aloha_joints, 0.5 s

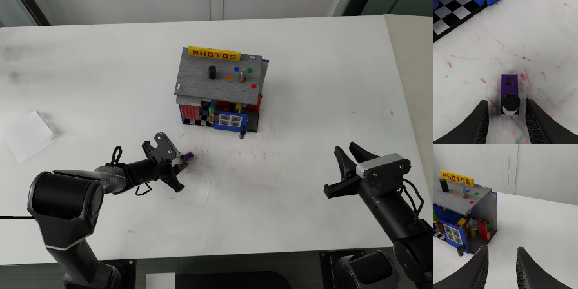R joints 17 32 -35 -2 30 3, 223 -231 304, 89 25 -38, 27 -96 -1, 25. L joints -14 108 -30 59 -36 -24, 305 126 18, 41 -57 -71, -81 -59 1, 33. Camera 4 38 957, 35 -2 -94, -3 -100 1
[-0.246, 1.888, -0.517, 1.021, -0.625, -0.422, 0.33, 0.305, 0.559, -0.611, -0.032, 0.523, 0.047, 0.25]

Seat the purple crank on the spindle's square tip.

[-0.265, 1.906, -0.533, 0.989, -0.634, -0.394, 0.33, 0.305, 0.559, -0.611, -0.032, 0.523, 0.047, 0.25]
